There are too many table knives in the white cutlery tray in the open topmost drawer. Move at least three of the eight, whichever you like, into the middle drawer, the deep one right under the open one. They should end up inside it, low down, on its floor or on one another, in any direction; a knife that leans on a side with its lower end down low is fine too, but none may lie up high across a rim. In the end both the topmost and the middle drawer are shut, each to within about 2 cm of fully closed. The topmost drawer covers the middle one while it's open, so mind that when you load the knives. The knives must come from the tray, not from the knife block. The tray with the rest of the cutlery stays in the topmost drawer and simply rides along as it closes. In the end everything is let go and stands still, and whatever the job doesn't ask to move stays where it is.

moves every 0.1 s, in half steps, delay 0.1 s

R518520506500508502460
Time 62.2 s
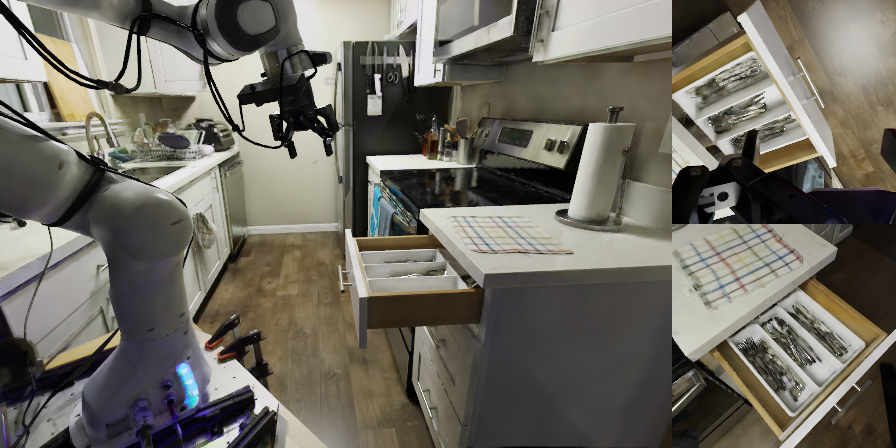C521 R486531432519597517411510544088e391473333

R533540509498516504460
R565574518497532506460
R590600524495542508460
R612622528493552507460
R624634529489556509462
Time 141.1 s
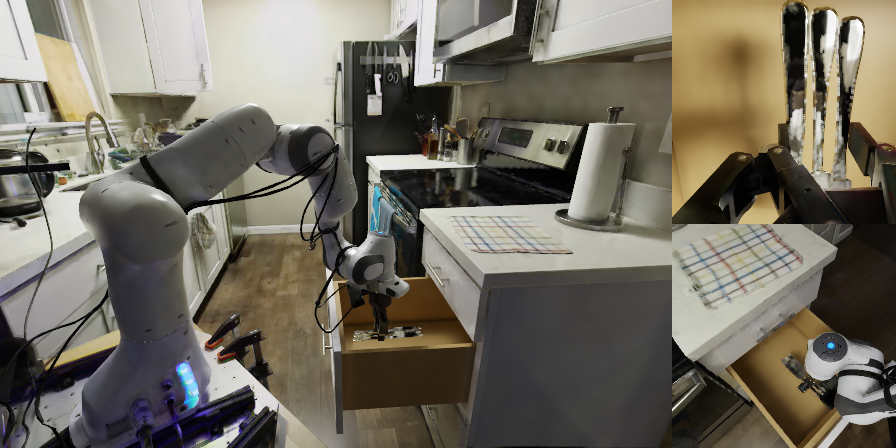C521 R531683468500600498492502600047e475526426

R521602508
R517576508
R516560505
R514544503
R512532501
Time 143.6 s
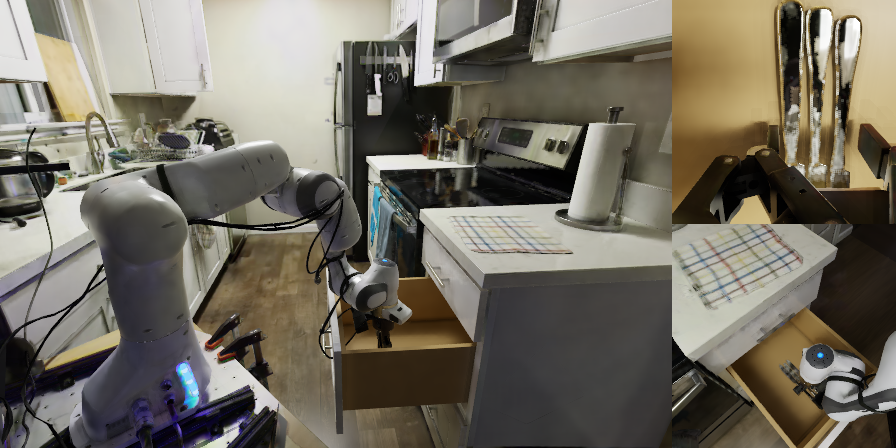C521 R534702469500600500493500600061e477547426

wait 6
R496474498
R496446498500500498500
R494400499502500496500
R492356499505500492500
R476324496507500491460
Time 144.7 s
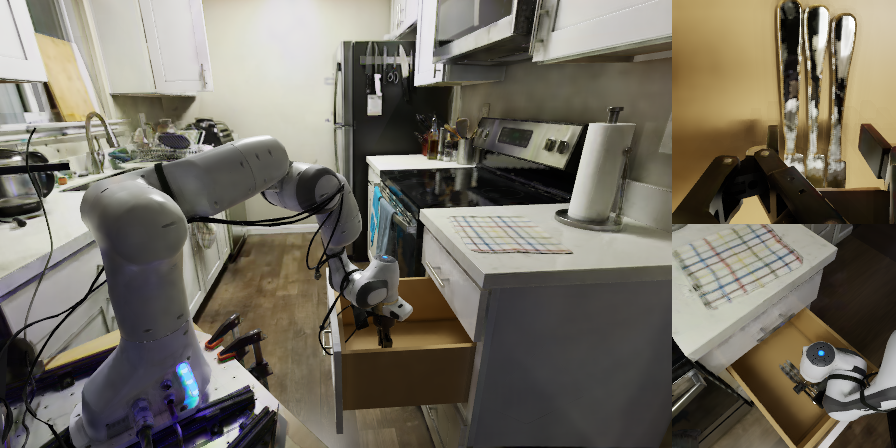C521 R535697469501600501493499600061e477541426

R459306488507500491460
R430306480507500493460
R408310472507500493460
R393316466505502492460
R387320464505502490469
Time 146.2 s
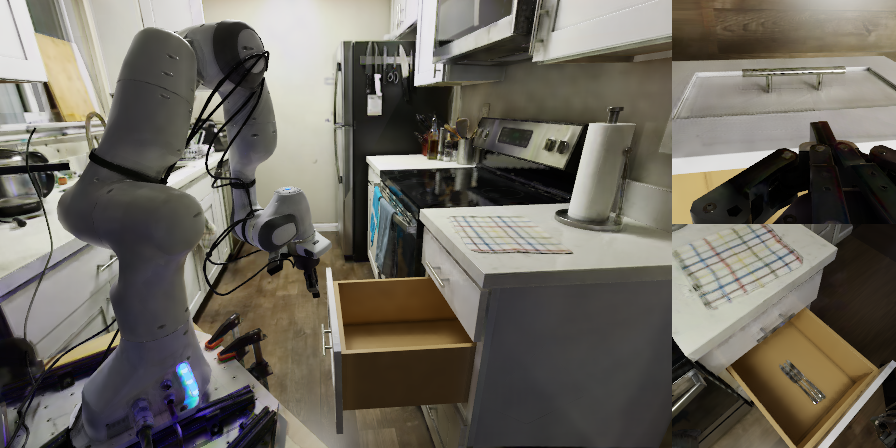C521 R480640463515598514490488599000e442481420

R522602504508510483500
R547594510508510483500
R568564520507510485500
R580536525507508487500
R594516527509508487500
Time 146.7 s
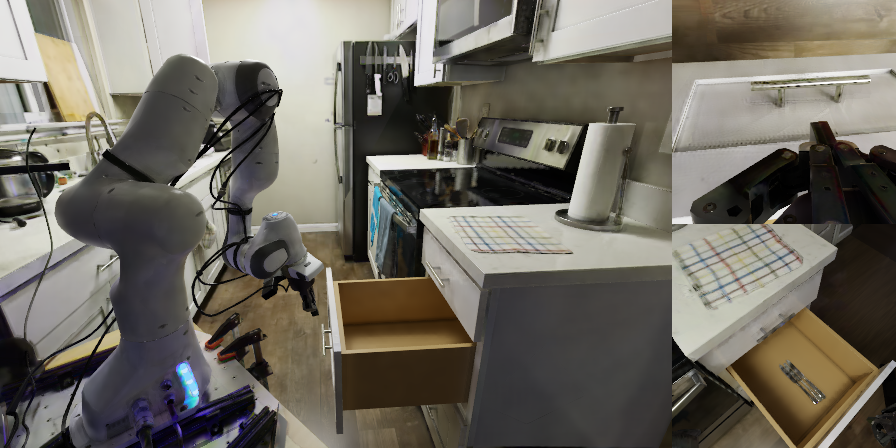C521 R481654461524596514492487599000e445494431

R602504525509506487500
R618500525507504485500
R630502524507502485500
R654500526508502481500
R676500526508502479500
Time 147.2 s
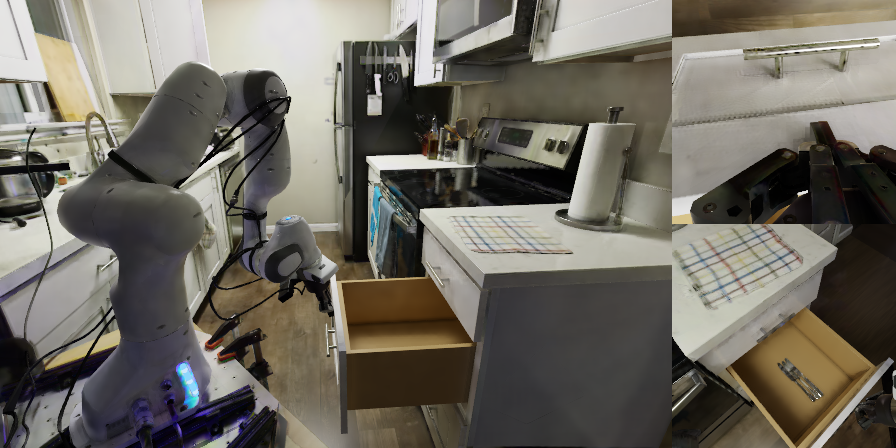C521 R495655462529594515495486599000e450499432

R686500527508502477500
R688500527508502477500
R684498527508500477500
R678498526508500479500
R672498526506500478500
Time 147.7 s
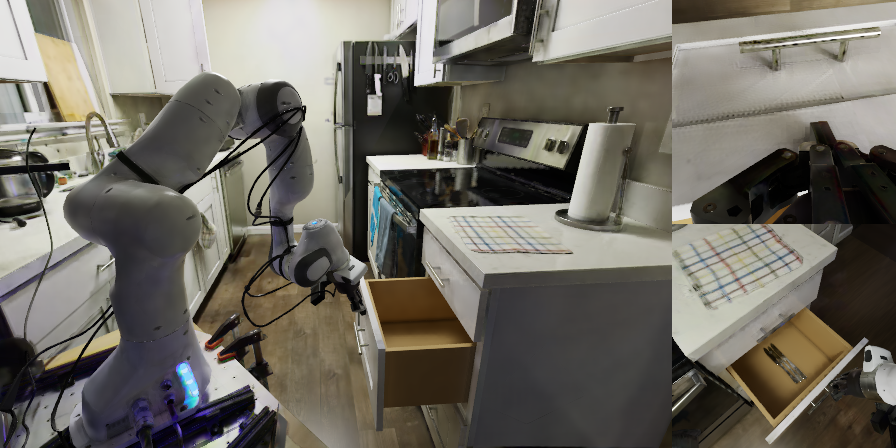C521 R521656464538591517496483598000e458505431

R668498525506500478500
R660498526506500478500
R656498526506500480500
R644498525506498480500
R636498524506498482500
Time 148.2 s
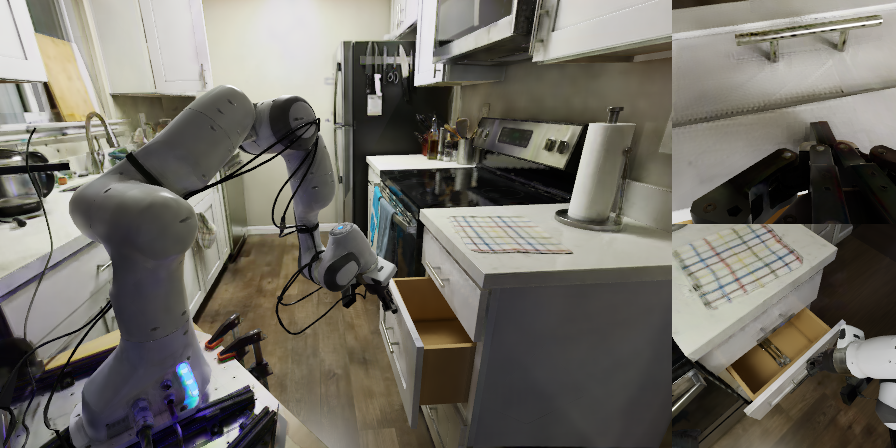C521 R545656465547586518496481598000e466513430

R624498523506498482500
R616498522503498484500
R605496521503496484500
R597496521503496486500
R588496522503496486500
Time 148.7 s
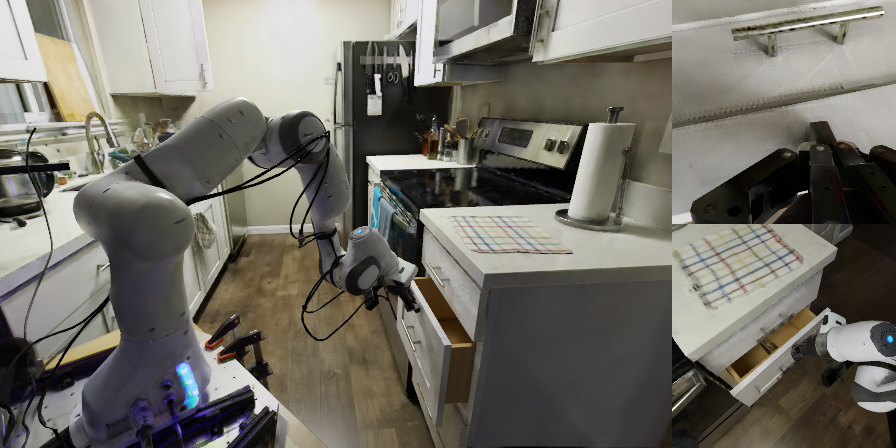C521 R562656467553583519496480598000e471520429

R582496521503496488500
R576496521503496488500
R570496520503496488500
R566496520501496490500
R562496520501496490500
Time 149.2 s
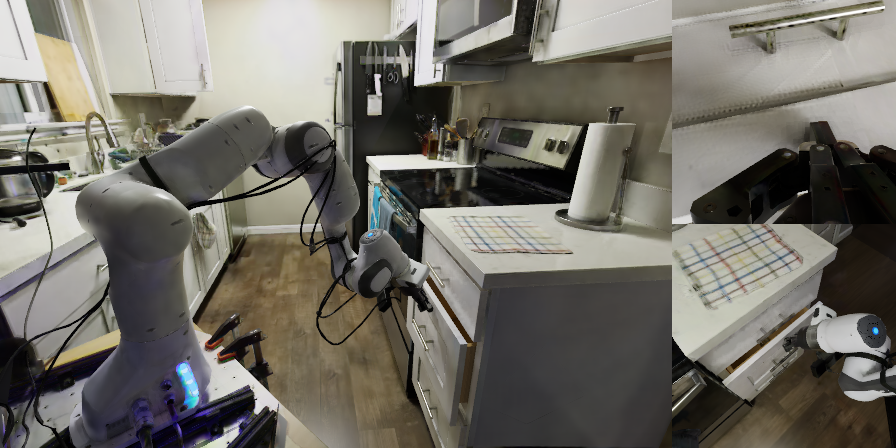C521 R572656467556581520496479598000e474525427

R557496519501496490500
R555496519503496490500
R545496518503496492500
R535496517503496494500
R529496517501496494500
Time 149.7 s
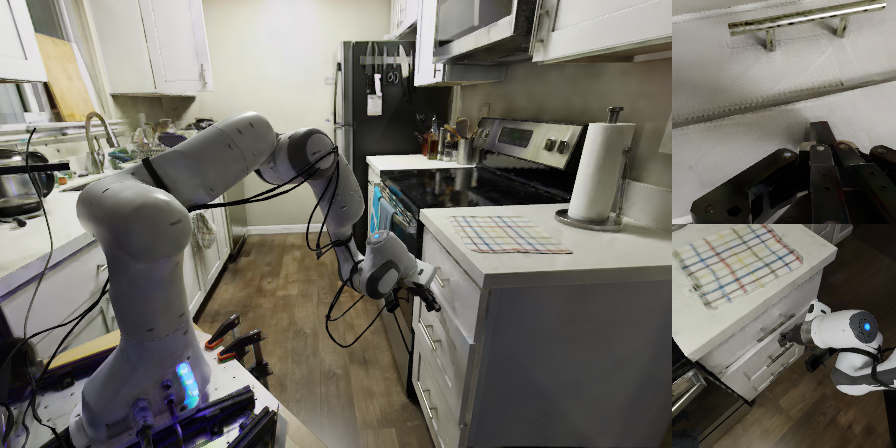C521 R577656468558579520496479598000e475529427

R523496516501494494500
R521496516501494494500
R519496516501494494500
R519494514500496496500
R515494511
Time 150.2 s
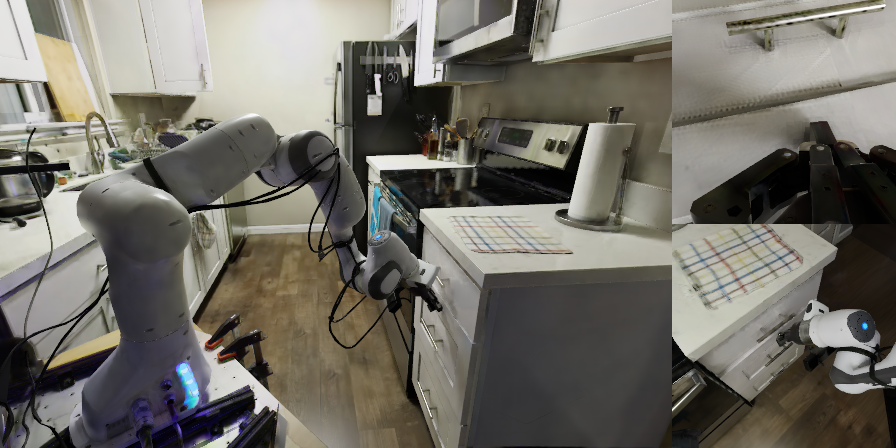C521 R579656468558579520494479598000e476530427

R511494509
R505496507
R504496504
R504496504
R504496504
R504496504
R504496504
R504496504
R504496504
R504496504
R504496504
R504496504
R482488502502502502500
R462480501502500504500
R424466497501500510540
